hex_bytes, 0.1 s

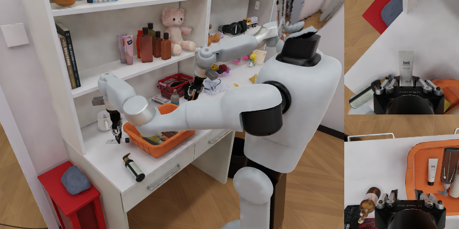R 117 659 1222, -20 96 21, -74 -1 -67, 43. L -262 740 954, 3 100 -1, 0 1 100, 31. Camera 835, 0 53 85, 100 0 0

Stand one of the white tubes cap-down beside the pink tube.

8008008008008008009688018087EA7F580E80CED1
